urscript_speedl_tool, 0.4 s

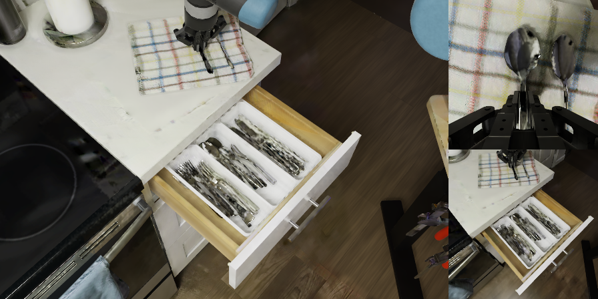R -67 844 830, -9 97 21, 92 0 39, 8. Camera 877, -1 85 52, 100 1 0

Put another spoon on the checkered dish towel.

speedl(in_tool([0.000, 0.000, -0.001, 0.00, 0.00, 0.00]), a=5)
rq_move(167)
